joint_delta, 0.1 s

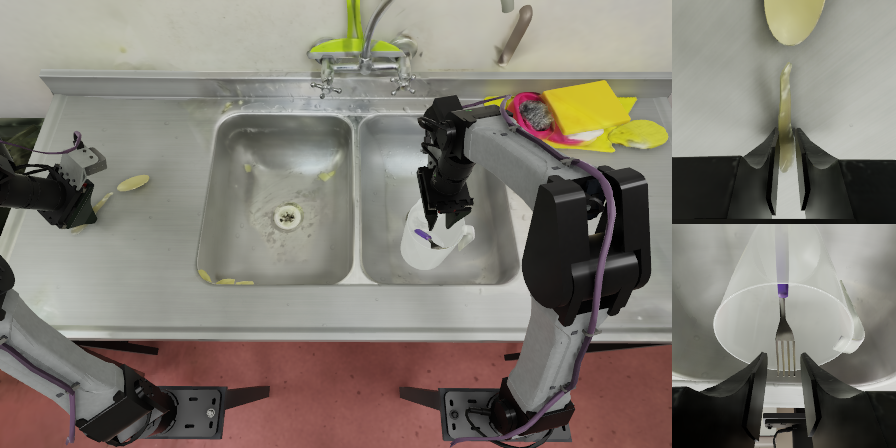R joints 12 123 90 -60 1 8, 346 -210 181, -4 -2 -100, 8 -100 2, 31. L joints 36 123 88 -48 24 74, 362 504 171, 33 -27 -91, -64 -77 -1, 14. Camera 55 -5 870, 38 0 -92, 1 -100 0

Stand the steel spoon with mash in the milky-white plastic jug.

R499481533440500499501 L500501504489500494486
